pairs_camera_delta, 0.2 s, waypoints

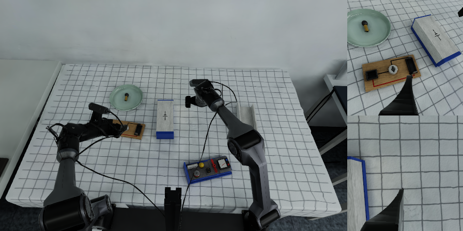R 131 -51 1022, 7 22 97, 100 0 -7, 96. L -227 37 855, 45 -11 89, 87 26 -41, 69. Camera 928, 1 -56 -83

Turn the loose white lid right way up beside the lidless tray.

R: position x=+28 y=-4 z=+4 rotation rx=-0.8 ry=-0.6 rz=-0.1 grip=+1 | L: position x=+0 y=+14 z=-15 rotation rx=+5.8 ry=-1.2 rz=+2.5 grip=+1
